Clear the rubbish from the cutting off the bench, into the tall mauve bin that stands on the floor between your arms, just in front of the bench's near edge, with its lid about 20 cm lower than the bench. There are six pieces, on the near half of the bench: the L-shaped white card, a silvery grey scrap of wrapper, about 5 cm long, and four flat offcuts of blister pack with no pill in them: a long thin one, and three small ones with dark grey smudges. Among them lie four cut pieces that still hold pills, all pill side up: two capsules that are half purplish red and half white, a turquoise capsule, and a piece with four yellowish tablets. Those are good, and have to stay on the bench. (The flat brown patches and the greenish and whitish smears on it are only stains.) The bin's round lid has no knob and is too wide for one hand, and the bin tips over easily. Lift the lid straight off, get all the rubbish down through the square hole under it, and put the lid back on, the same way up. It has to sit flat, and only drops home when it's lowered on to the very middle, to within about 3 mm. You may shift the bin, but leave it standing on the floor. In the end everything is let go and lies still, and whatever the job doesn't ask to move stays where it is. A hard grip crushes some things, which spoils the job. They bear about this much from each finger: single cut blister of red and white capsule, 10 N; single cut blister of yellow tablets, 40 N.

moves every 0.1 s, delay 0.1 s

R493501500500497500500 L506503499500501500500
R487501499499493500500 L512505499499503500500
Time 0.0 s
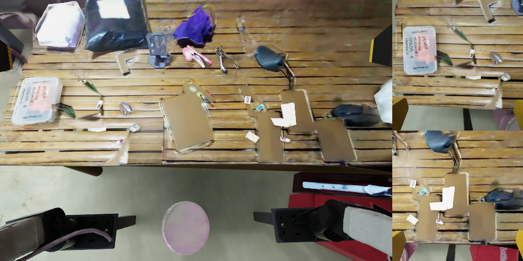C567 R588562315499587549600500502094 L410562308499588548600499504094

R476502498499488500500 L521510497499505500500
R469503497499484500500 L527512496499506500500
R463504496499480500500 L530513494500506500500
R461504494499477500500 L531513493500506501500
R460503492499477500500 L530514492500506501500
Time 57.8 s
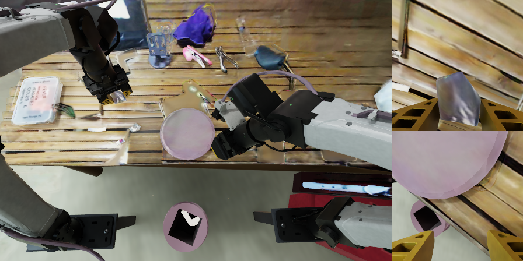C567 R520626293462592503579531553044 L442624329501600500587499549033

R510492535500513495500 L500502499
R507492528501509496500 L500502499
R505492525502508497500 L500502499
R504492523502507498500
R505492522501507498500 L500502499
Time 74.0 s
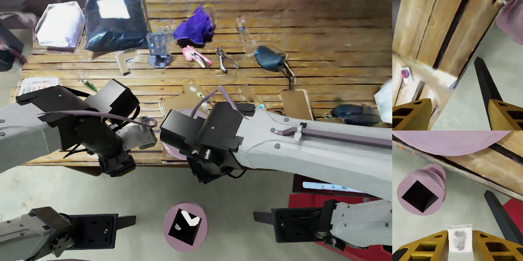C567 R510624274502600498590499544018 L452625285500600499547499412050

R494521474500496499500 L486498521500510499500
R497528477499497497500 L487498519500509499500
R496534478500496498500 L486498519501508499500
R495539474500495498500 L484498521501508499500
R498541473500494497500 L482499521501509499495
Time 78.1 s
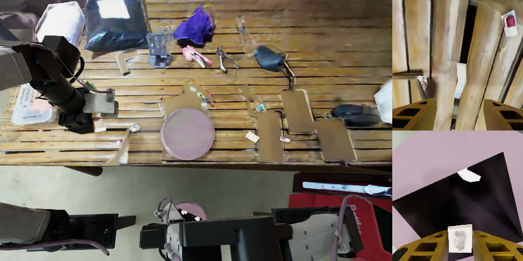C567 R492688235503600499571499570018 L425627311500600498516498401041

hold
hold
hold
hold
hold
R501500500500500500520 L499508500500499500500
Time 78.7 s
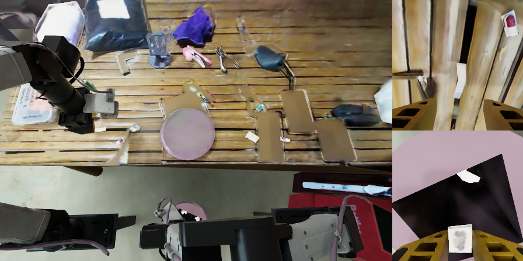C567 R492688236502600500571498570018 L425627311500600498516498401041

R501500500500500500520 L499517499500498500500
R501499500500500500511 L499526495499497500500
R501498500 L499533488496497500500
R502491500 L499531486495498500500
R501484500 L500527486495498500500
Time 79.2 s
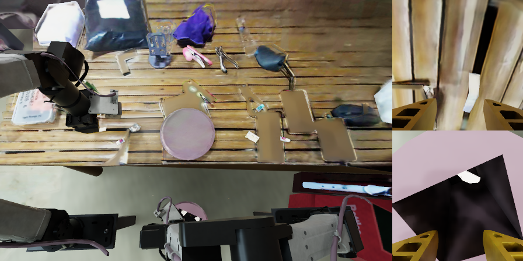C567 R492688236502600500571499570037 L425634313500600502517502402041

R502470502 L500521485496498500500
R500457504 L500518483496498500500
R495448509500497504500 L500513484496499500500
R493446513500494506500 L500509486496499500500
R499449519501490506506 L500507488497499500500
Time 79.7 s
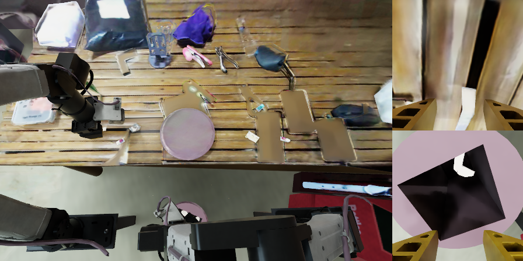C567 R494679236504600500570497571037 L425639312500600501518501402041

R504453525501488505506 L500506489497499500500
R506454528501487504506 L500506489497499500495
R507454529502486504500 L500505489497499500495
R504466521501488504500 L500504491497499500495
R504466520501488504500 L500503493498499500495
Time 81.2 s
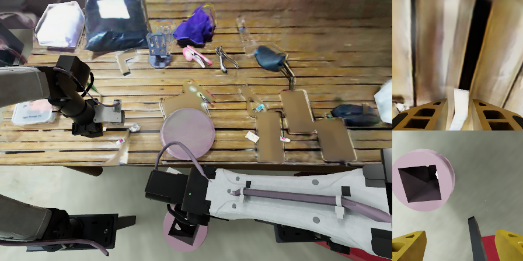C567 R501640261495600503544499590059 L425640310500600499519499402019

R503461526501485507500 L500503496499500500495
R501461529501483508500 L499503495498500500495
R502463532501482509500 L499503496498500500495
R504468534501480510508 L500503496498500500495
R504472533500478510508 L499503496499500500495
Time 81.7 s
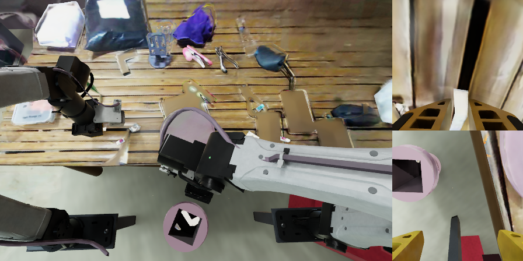C567 R506631273492600504530499595064 L425640310501600499519499402013

R504477531499477510507 L499503497499500500495
R503480530499476510500 L499503496498500500508
R504484530499476510505 L499503496
R504486530499476510500 L499503496
R504490531499476510506 L500498499
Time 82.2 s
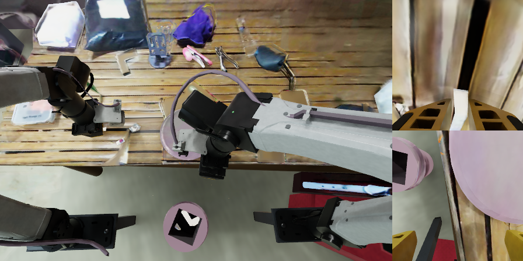C567 R510628287485599500510501599075 L425640310501600499519499402013

R505494532499476509500 L500494501
R507498532498476509506 L500480503
R507498534498475509500 L500466505
R507497536498475510506 L500457514505500500500
R507497537499474511505 L500451520509500500500
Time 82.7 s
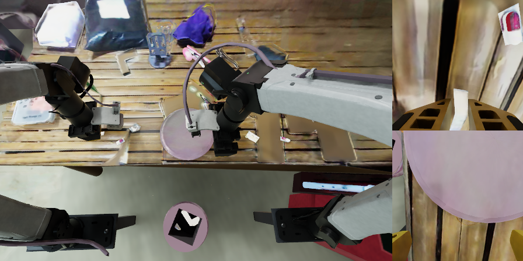C567 R515629303479598495488503599085 L425637306501600490519490402013

R502495525500479510500 L500460519510501500500
R502495524500479510500 L500466518509501500500
R502495524499480510500 L500471514507501500500
R500496521499484509500 L500474514507500500500
R501503516500487508505 L500478515508500500500
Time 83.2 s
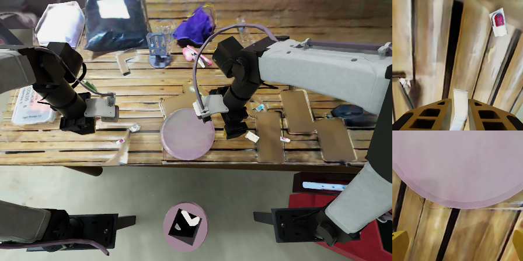C567 R519631315476596488467504594088 L425629307501600491519491402013

R499506510500489507505 L500480514508500500500
R498508509500491507500 L500481513508501500500
R498505509500494507500 L500481513508501500500
R497503508500496507500 L500481512507501500500
R496502506500497506500 L500484511506500500500
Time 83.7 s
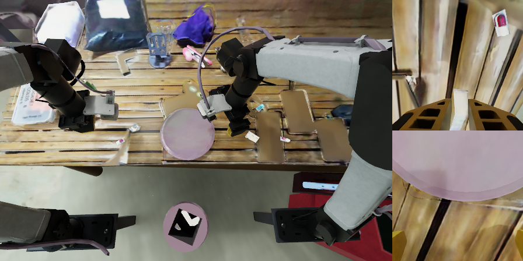C567 R520636317475596484458504591093 L425627309501600494519494402013

R496503504500498505500 L500491506504500500500
R496503503500498505500 L500497501
R497504501499499505500
R498506499498499504500
R499505497498499504500
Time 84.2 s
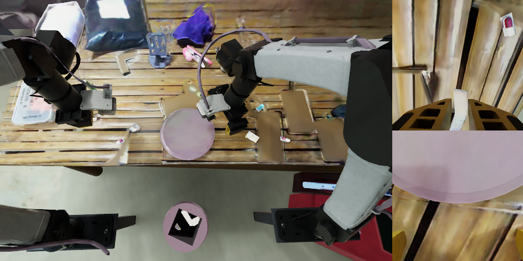C567 R519638320473595486457501590093 L425624311501600499519499402013

R500503496497499504500
R501501495497499503500
R501501495497499503500
R501501495497499503500
R501501495497499503500
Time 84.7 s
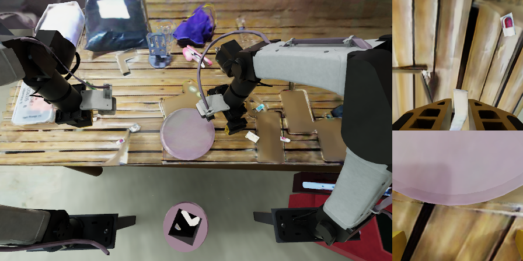C567 R519639320473595486457501590093 L425624311501600499519499402013

R501501495497499503500
R501500496498499502500
R500500497
hold
hold
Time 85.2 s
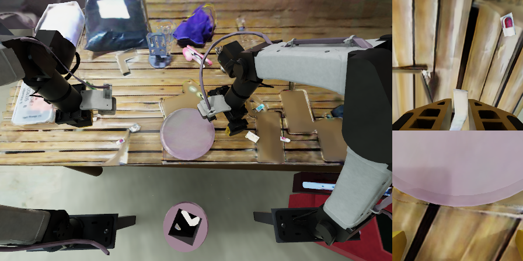C567 R519639319470594484456501590093 L425624311501600499519499402013

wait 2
L506500495499503500500
L512500490499505500500
L521499482499509500500
L530499476499513500500
L533498473499514501500
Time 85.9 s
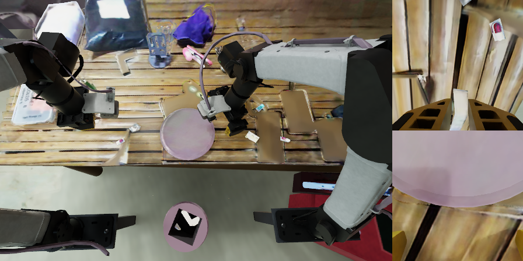C567 R519639319470594484456501590093 L429623308501600499514499401013

L533499472499514501500
L531500471498514501500
L528500470498514501500
L526501470498512501500
L524501470499509501500
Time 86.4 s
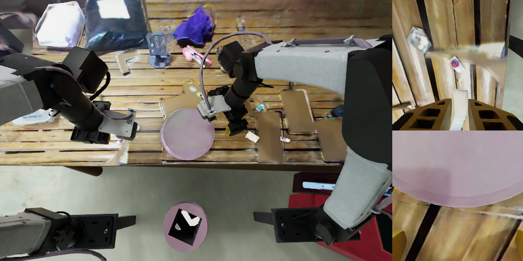C567 R519639319470594484456501590093 L442621297501600500492500400013

L522502470499508501500
L520502469498507501500
L519503469498507501500
L517504469498507502500
L516507470498507502500
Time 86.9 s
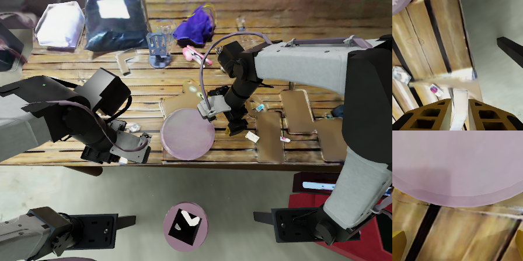C567 R519639319470594484456501590093 L452621286501600500478500402013

L516509471498506502500
L515512473499506502500
L515514474499506501500
L516517476500506501500
L516520477500506501500
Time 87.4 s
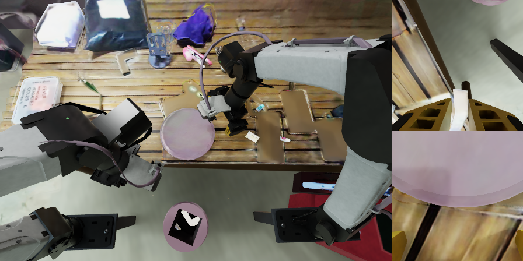C567 R519639319470594484456501590093 L459624274500600499466499406013

L516523477499505501500
L515526476499505502500
L515530475498506503500
L514534475498506504500
L514536475498506504500
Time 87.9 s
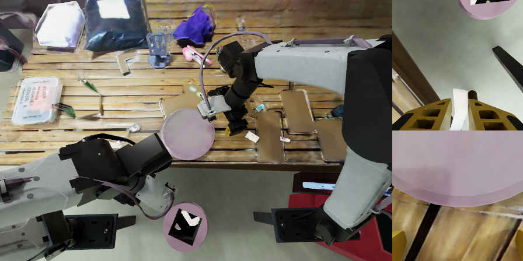C567 R519639319470594484456501590093 L468633266503600501455502411013

L513536474498507505500
L513536474498507505500
L513536474498507505500
L511536475499506504500
L510535475499506505500
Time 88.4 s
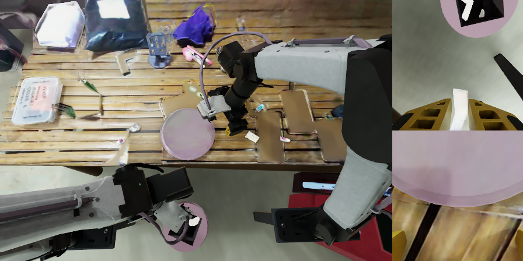C567 R519639319470594484456501590093 L477646257502600500444501417013

L508534476499506505500
L509533477499506505500
L511531479500506503500
L513530479500506503500
L516529480500506502500
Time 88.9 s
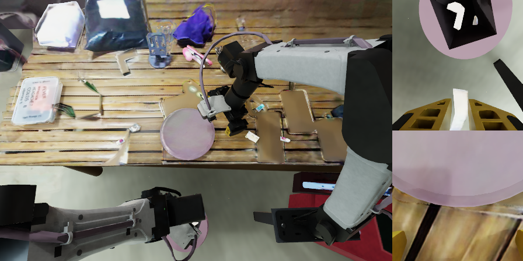C567 R519639319470594484456501590093 L482658248500600499436499423013

L518529480500507502500
L517530480500507501500
L517531480500507501500
L514532481500507502500
L513533482500507502500
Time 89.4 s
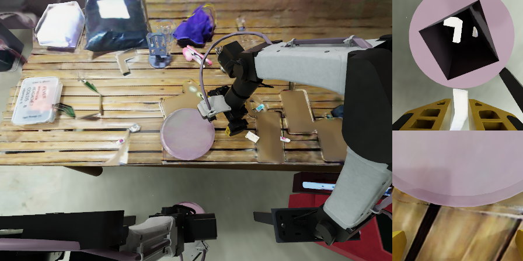C567 R519639319470594484456501590093 L489669241500600499428499431013

L510534485500506502500
L506532488500504502500
L503527491500503502500
L501524493
L501522494
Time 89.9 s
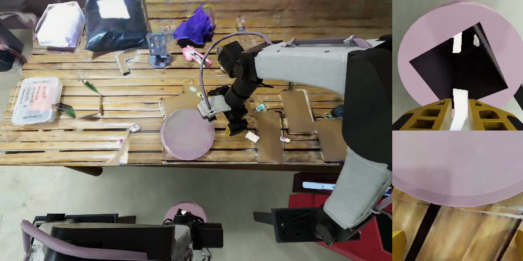C567 R519639319470594484456501590093 L493679237500600499424499435013

L499521494
L498519494
L498517495
L498516495
L498517496
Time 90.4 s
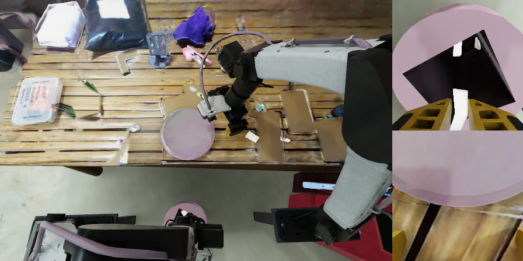C567 R519639319470594484456501590093 L494684236500600499424499436013

L497518496
L496515496
L496511496
L497509496
L497509496
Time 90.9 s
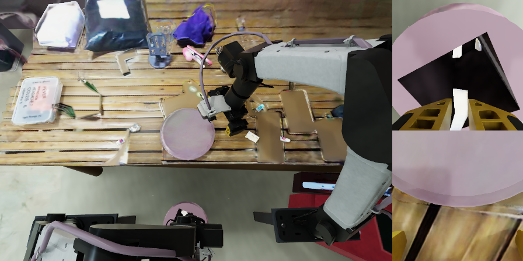C567 R519639319470594484456501590093 L494686236500600499424499435013

L497509496
L497509496
L496507497
L498504498
L500502499
hold
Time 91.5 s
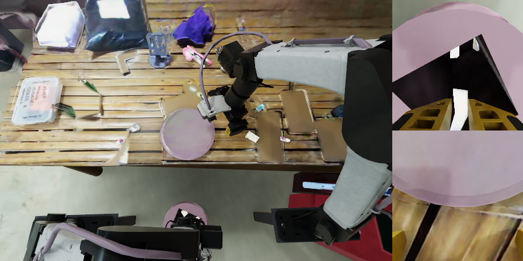C567 R519639319470594484456501590093 L493688235498600499423498436013

hold
hold
hold
L500500500500500500520
L500500500500500500520
L500500500500500500511
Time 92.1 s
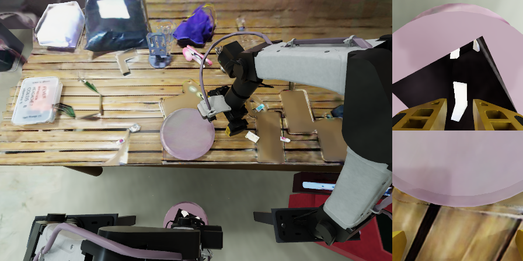C567 R519639319470594484456501590093 L493689235498600499423498436027

hold
hold
hold
L500499500
L500498500
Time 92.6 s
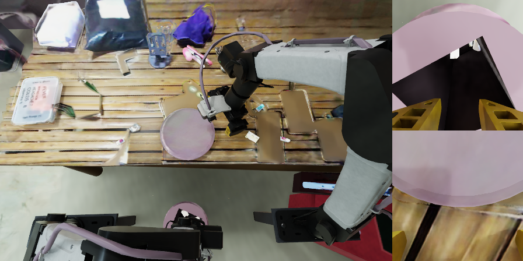C567 R519639319470594484456501590093 L493689235498600499423498436033

L500492500
L500487500
L500476501
L502466502
L504458505500498497500
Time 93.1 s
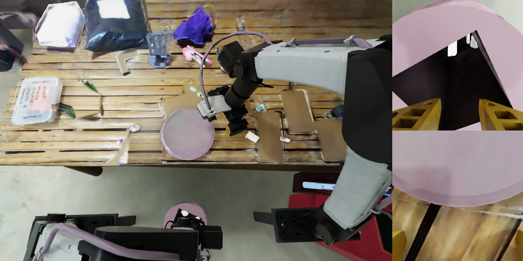C567 R519639319470594484456501590093 L492686235496600499423496436033

L503458508500496497500
L497459512500493498500
L494461517500489498500
L492461522500486498500
L492462524500484498500
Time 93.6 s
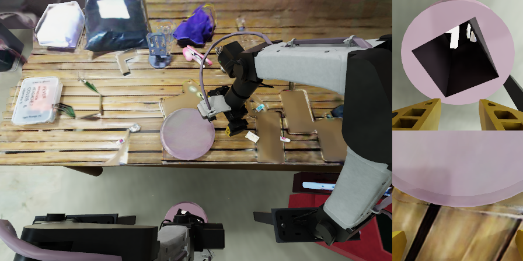C567 R519639319470594484456501590093 L491672238497600499428497431033

L491462525501484498500
L490462524501484498500
L488461525501484498505
L488461526501483498505
L487459528501482498500
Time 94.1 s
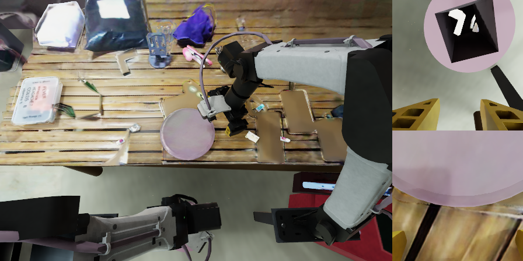C567 R519639319470594484456501590093 L487657247497600499443497418036

L486458529501482498500
L487455531501481497500
L490451533502480496500
L493450535502480495500
L494451536503480495500
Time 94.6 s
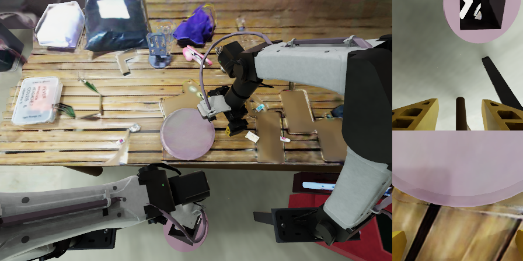C567 R519639319470594484456501590093 L480641258495600497465495406037

L491459536503481495506
L490464535503482496506
L488471534502481497500
L487475535503480497500
L486480535503478497500
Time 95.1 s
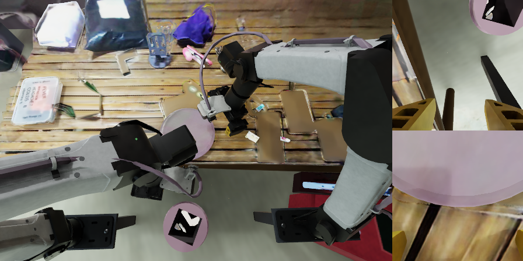C567 R519639319470594484456501590093 L475629271497600497491496400043

L485482535503477497500
L484486535503476498500
L483490536502476498500
L481495536501476499506
L480499536500475500506
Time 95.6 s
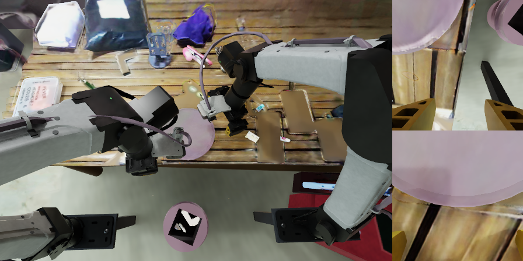C567 R519639319470594484456501590093 L469625285500600499522499402044

L479501536500475500500
L480500538501474500500
L480500537501475500500
L483499535501477500500
L486499528501481500500
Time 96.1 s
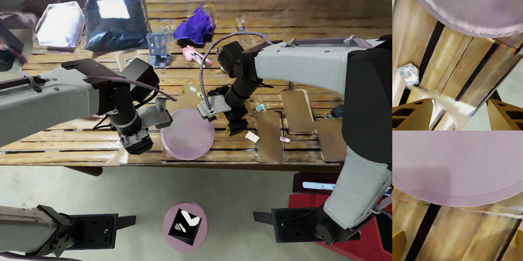C567 R519639319470594484456501590093 L461626299499600497552498415048

L488498524502484500505
L489498520501487500505
L489498519501488500500
L490498517501490500500
L491498513501491500500
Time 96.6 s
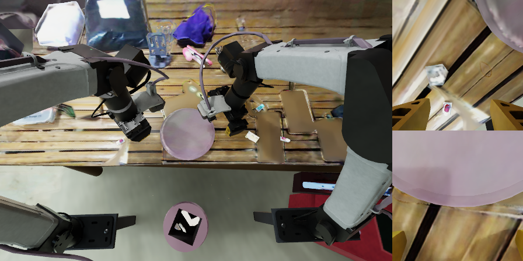C567 R519639319470594484456501590093 L457627307500600497567498426053

L493497510501493500500
L493497510501494500500
L493497511501494500500
L492498512501493500500
L492498510501494500500
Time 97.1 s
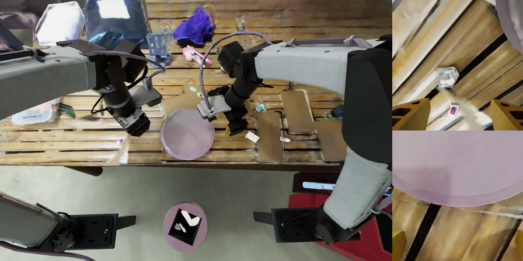C567 R519639319470594484456501590093 L455628310500600497572498431053

L494497507501495500500
L495496505501497500500
L496496505
L496497505
L496497505
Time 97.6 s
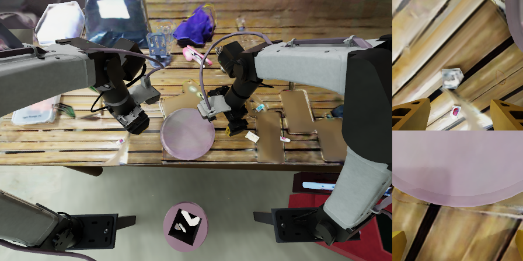C567 R519639319470594484456501590093 L455628311500600497574498433053

L496498503
L497499501
hold
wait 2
L499508501501502500500
L498517501500504500500
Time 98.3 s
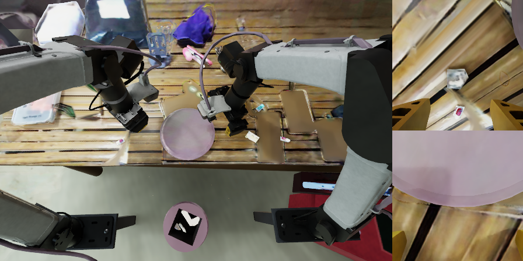C567 R519639319470594484456501590093 L454627312500600498575499434053

L497526498499505501500
L494535492496505502500
L495533490496505502500
L495527490497504502500
L495521488497504501500
